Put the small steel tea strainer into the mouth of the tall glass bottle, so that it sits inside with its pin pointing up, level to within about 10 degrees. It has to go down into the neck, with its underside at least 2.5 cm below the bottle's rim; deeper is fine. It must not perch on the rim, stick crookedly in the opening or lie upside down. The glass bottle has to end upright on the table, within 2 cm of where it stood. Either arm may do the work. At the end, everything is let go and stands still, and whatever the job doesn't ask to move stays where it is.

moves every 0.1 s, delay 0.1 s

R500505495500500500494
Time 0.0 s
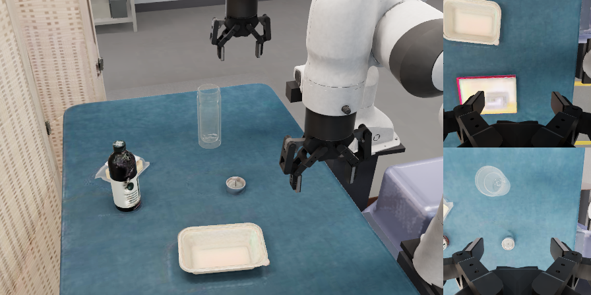C535 R512629526498600500598502522085e629546554 L542632407504600500598496521085e655545432

R499510489500500500494
R498524475500500500491
R497538462500500500495
R497554451500501499491
R497564447500501499494
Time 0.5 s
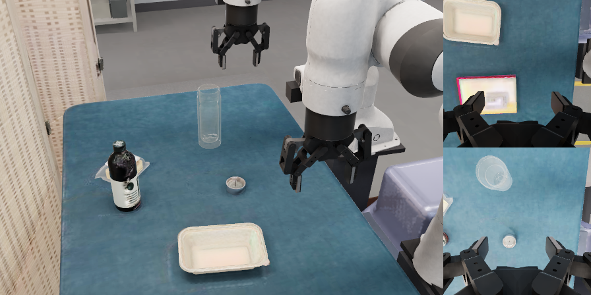C535 R512632522498600500597502523074e627545553 L542632407504600500598496521085e655545432

R496571447500501498490
R496573450499502498494
R496576454499502498491
R496578457499502498495
R497579464499502498490
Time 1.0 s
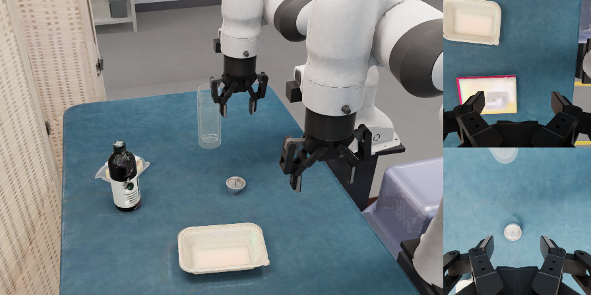C535 R511657503498600501597502523058e607539546 L542632407504600500598496521085e655545432

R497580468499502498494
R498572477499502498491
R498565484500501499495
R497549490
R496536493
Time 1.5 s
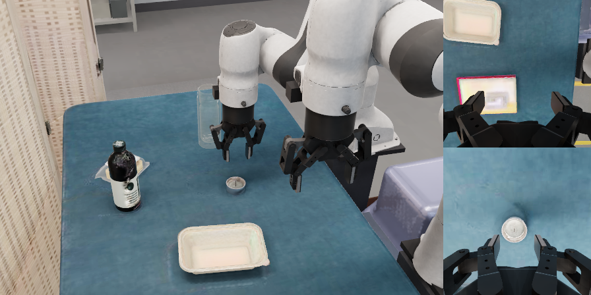C535 R511682494500600500597500523045e583539537 L542632407504600500598496521085e655545432

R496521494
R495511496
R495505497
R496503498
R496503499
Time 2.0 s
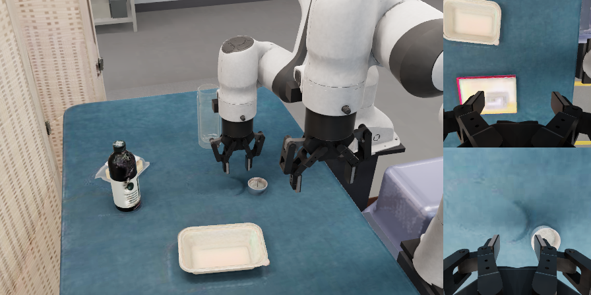C535 R511688492501600500597499523045e575541535 L542632407504600500598496521085e655545432

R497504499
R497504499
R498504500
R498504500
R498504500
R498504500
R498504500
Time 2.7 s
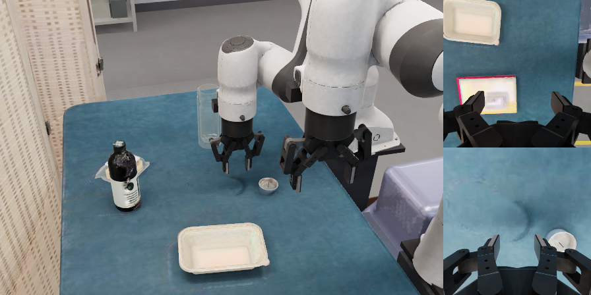C535 R510688492501600500597499523045e575541535 L542632407504600500598496521085e655545432

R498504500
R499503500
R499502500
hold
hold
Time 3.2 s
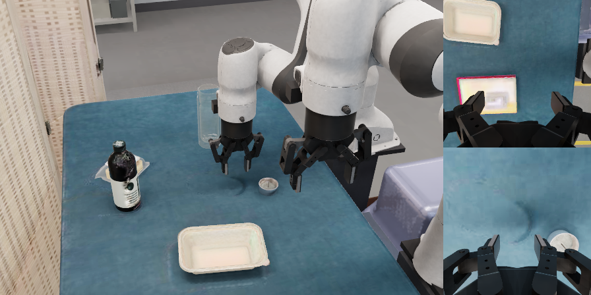C535 R510689492500600500598500522045e574541534 L542632407504600500598496521085e655545432

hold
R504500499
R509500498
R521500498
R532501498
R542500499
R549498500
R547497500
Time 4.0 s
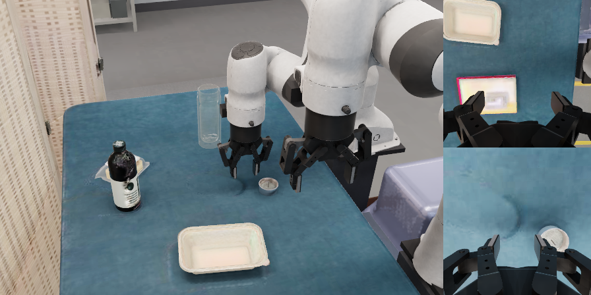C535 R515691491501600500597499523045e575541534 L542632407504600500598496521085e655545432

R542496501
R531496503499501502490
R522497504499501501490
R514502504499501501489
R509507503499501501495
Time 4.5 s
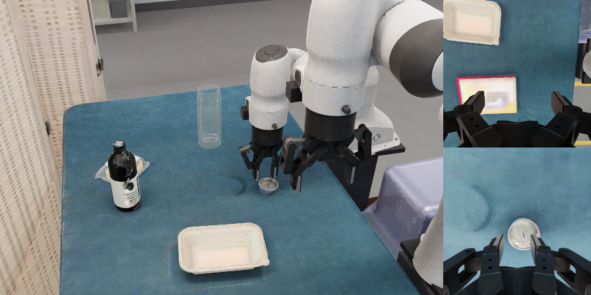C535 R529692490501600501597499523035e581540534 L542632407504600500598496521085e655545432

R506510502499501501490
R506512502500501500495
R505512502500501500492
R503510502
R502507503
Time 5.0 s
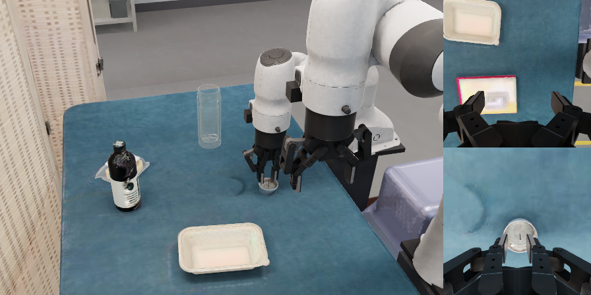C535 R530695490500600500597500522023e579540533 L542632407504600500598496521085e655545432

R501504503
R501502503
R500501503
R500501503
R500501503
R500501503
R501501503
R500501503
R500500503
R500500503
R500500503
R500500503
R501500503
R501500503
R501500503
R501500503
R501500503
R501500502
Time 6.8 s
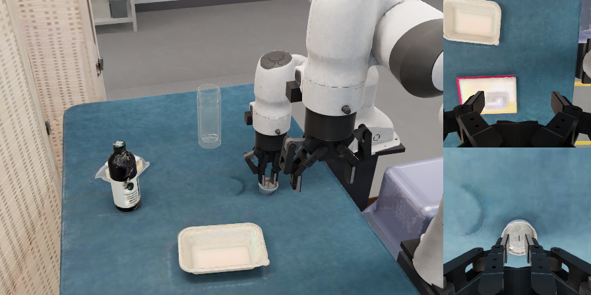C535 R530696490500600500598500522021e577541532 L542632407504600500598496521085e655545432

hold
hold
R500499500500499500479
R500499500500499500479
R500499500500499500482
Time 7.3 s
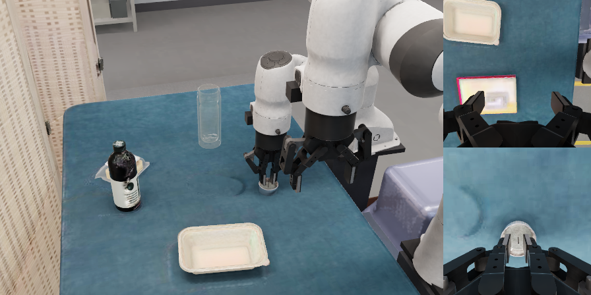C535 R531696491500600500598500521013e577541532 L542632407504600500598496521085e655545432

R500499500500499500492
hold
hold
hold
hold
hold
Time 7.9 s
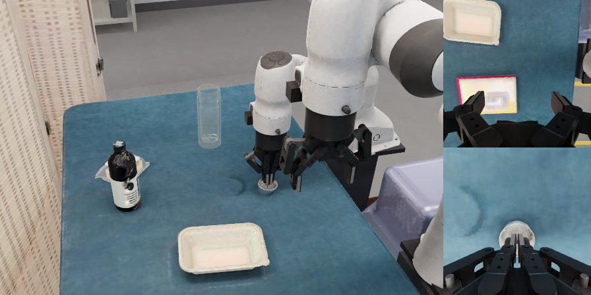C535 R531696491500600500598500522003e577541532 L542632407504600500598496521085e655545432

hold
hold
R500492500
R499485501
R496468506
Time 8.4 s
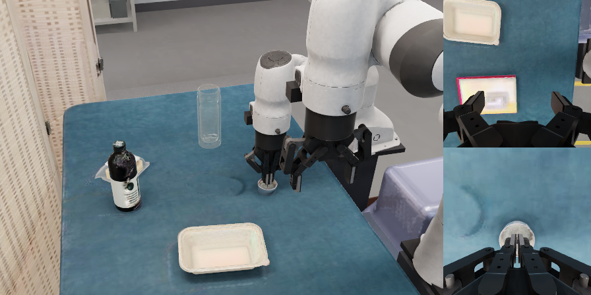C535 R530696491500600499597500522003e579540533 L542632407504600500598496521085e655545432

R494453512
R488439521
R483430528
R479428535
R477430539
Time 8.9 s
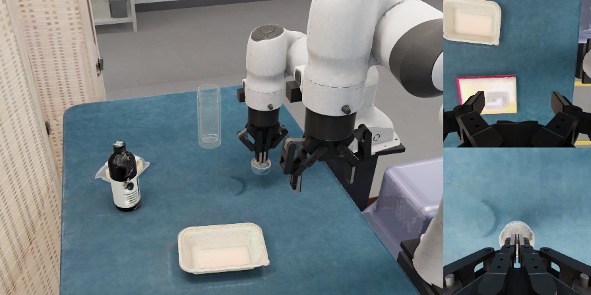C535 R525680497500600500597500522003e595538541 L542632407504600500598496521085e655545432

R474435544
R471440549
R468446553
R465450555
R463455557503500499497
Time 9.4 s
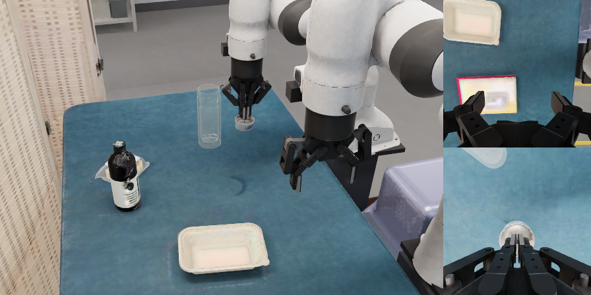C535 R514658513499600497598502522003e613540550 L542632407504600500598496521085e655545432

R462459559503500499497
R461467560503500498497
R461474560503500498497
R464486553503500497497
R467497547503500496497
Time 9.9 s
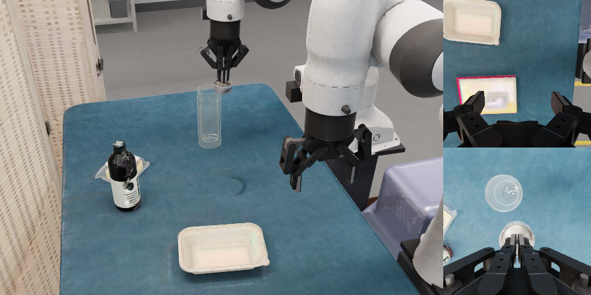C535 R502645531497600497598504522003e615540551 L542632407504600500598496521085e655545432

R475506534504500496497
R481509525504500496497
R487508516504499496497
R490504510503499498497
R492502508503500498497
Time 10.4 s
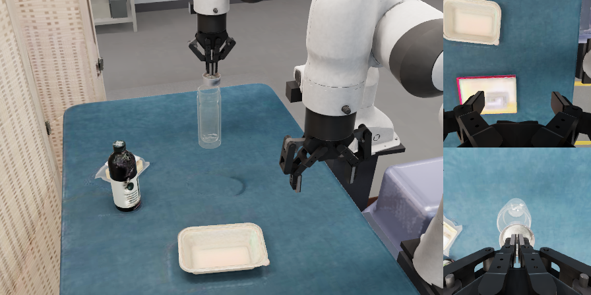C535 R494645543499600497598502522003e607539550 L542632407504600500598496521085e655545432

R493500507503500499497
R494500507
R495500507
R495500507
R495500507
R495500507
R495500507
R496500506
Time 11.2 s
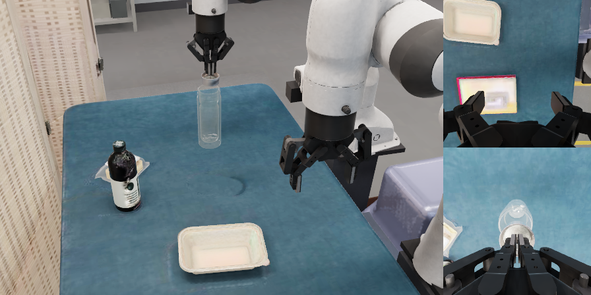C535 R493645544499600498597501523003e605538550 L542632407504600500598496521085e655545432

R497501504
R499501502
hold
hold
hold
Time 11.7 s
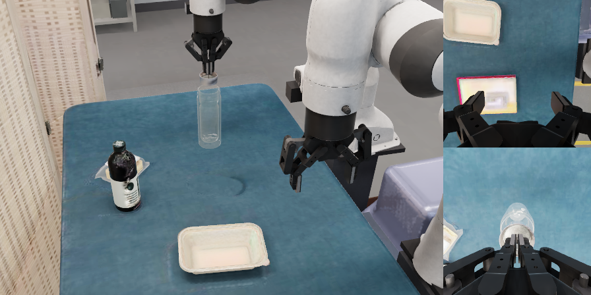C535 R492645545499600500597501523003e604538550 L542632407504600500598496521085e655545432

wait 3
R501502500
R500505501
R500510501
R499514501
R499520500
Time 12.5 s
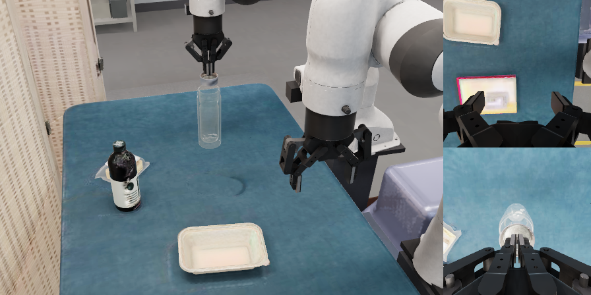C535 R492646545501600500597499523003e603538549 L542632407504600500598496521085e655545432

R498524500
R498528500
R499530500
R500528500
R500525500
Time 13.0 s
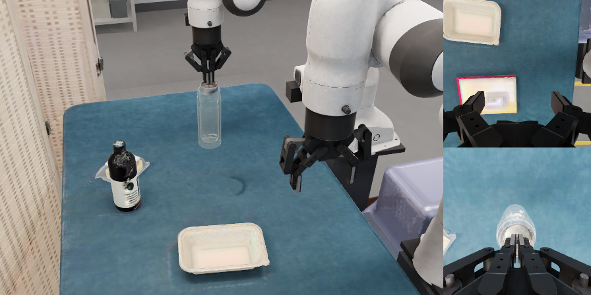C535 R492654545502600501597498523003e598538549 L542632407504600500598496521085e655545432

R500520500
R499517500
R499512500499501503497
R499510500499501503497
R500507500499501503497
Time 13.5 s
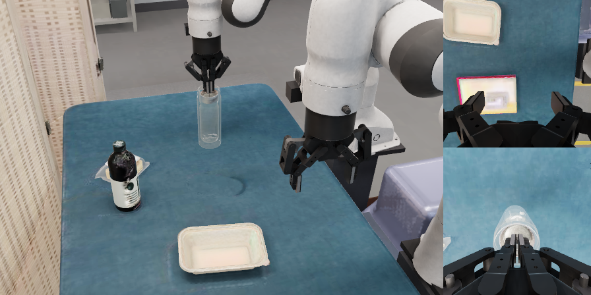C535 R492660545502600501597497523003e594538548 L542632407504600500598496521085e655545432

R500506500499501503497
R500505500499501503514
R500504500499501503509
R500504500499501503507
R500504499
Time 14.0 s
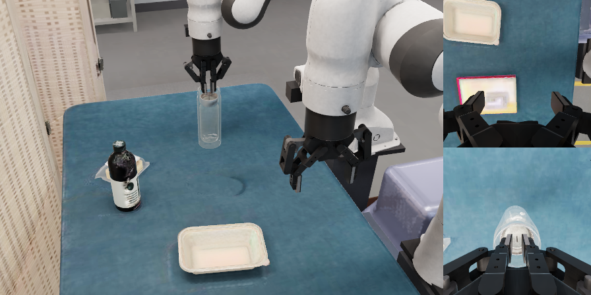C535 R492660545502600501597498523013e593538548 L542632407504600500598496521085e655545432

R500504499
R501504499
R501504499
R501504499
R501504499
R500504499
R501503500
R501498500
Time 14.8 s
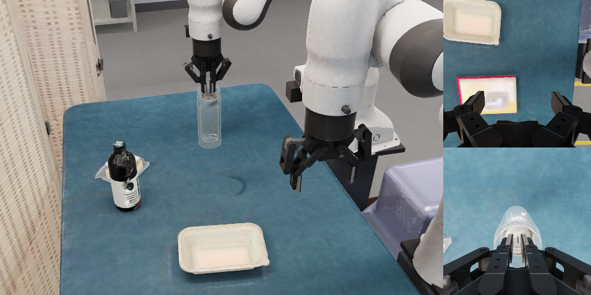C535 R492661545501600501597499523012e593538548 L542632407504600500598496521085e655545432

R501493500
R501482500
R501472500
R501458500
R502449500
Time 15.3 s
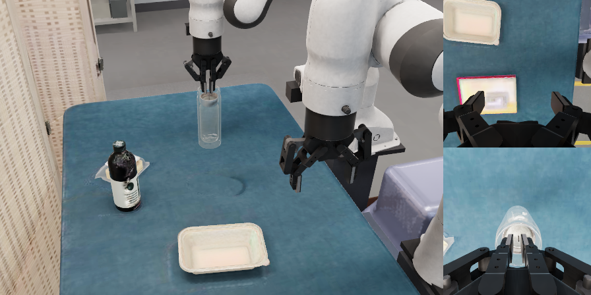C535 R491659545500600501597500523012e595538549 L542632407504600500598496521085e655545432

R503447500
R504451500
R505461500500500499540
R505471499500500499540
R505482499500500498540
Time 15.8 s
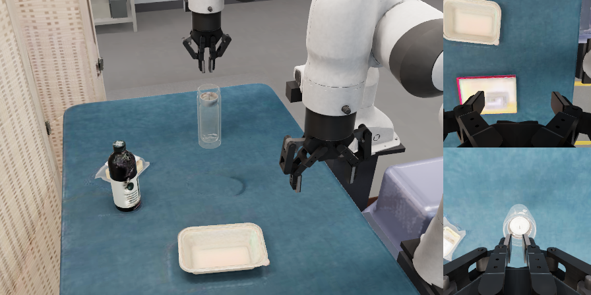C535 R491643546499600500597501522020e604538549 L542632407504600500598496521085e655545432

R504489499500500498540
R504493499500500498540
R504494499500500498540
R504495499500500498533
R503494499500500498524
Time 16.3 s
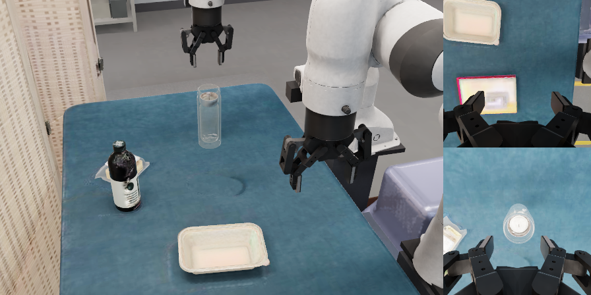C535 R491641546499600500598501522065e605538550 L542632407504600500598496521085e655545432

R503494499500500499515
R503494499500500499506
R503494499
R503494499
R503494499
R503495499
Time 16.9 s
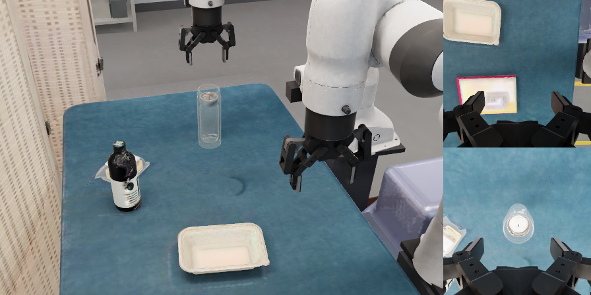C535 R491641546499600500598501522085e605538550 L542632407504600500598496521085e655545432

R502496498
R502498498
R501499498
hold
hold
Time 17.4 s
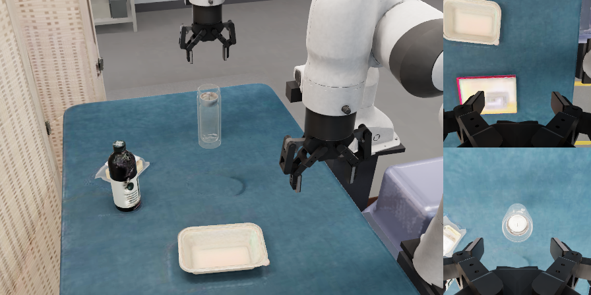C535 R492639546499600500598501522085e606538550 L542632407504600500598496521085e655545432

hold
hold
hold
hold
hold
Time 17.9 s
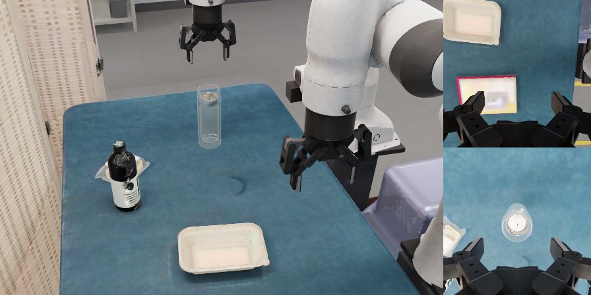C535 R492639545500600500598500522085e606538550 L542632407504600500598496521085e655545432

hold
hold
hold
hold
hold
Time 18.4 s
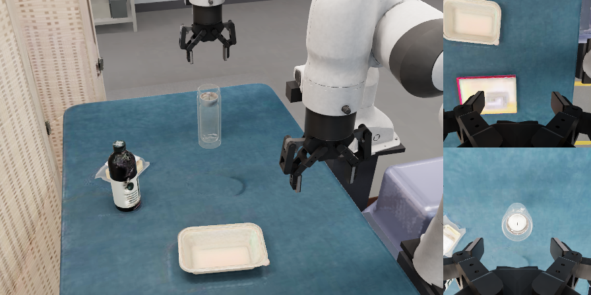C535 R492639545500600500598500522085e606538550 L542632407504600500598496521085e655545432

done
